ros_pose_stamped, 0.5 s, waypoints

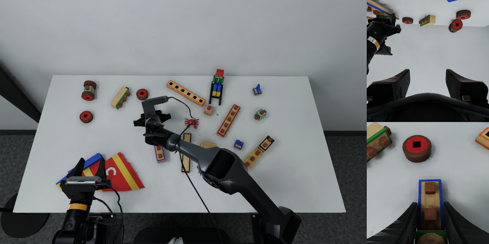R 431 139 30, 68 17 -72, 25 -97 0, 31. L 183 290 182, 98 0 -22, -1 100 -4, 57. Camera -4 14 884, 42 -1 -91, 1 -100 1
right_pose: {position: {x: 0.4313, y: 0.1394, z: 0.0300}, orientation: {x: -0.919, y: -0.115, z: -0.373, w: 0.046}}
right_gripper: {position: 0.0309}
left_pose: {position: {x: 0.1833, y: 0.2902, z: 0.1823}, orientation: {x: -0.014, y: 0.780, z: -0.013, w: 0.626}}
left_gripper: {position: 0.0573}

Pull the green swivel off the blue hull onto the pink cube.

right_pose: {position: {x: 0.3916, y: 0.0570, z: 0.1868}, orientation: {x: -0.938, y: 0.102, z: -0.272, w: 0.189}}
right_gripper: {position: 0.0162}
left_pose: {position: {x: 0.1994, y: 0.2252, z: 0.2647}, orientation: {x: -0.091, y: 0.713, z: -0.302, w: 0.627}}
left_gripper: {position: 0.0528}
